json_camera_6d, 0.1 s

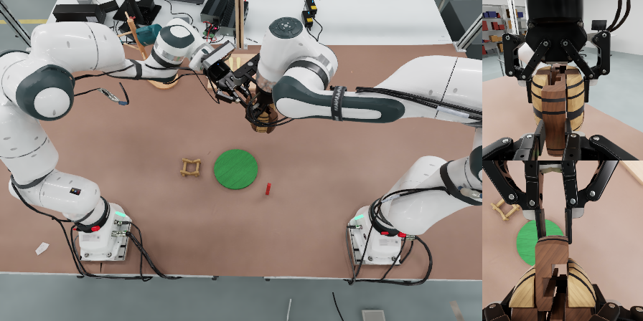R 68 -149 915, -8 37 93, 70 -64 32, 83. L 19 -195 934, 69 72 -3, -69 65 -32, 26. Camera 1123, -1 -44 -90
{"right": {"position": [0.068, -0.149, 0.915], "rotation": [-0.707, -0.675, 0.211, 0.703, -0.638, 0.315], "gripper": 0.083}, "left": {"position": [0.019, -0.195, 0.934], "rotation": [0.216, -0.243, -0.946, -0.687, 0.650, -0.324], "gripper": 0.026}}

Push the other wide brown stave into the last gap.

{"right": {"position": [0.068, -0.149, 0.915], "rotation": [-0.707, -0.675, 0.212, 0.703, -0.638, 0.315], "gripper": 0.044}, "left": {"position": [0.023, -0.190, 0.931], "rotation": [0.208, -0.236, -0.949, -0.686, 0.657, -0.314], "gripper": 0.000}}
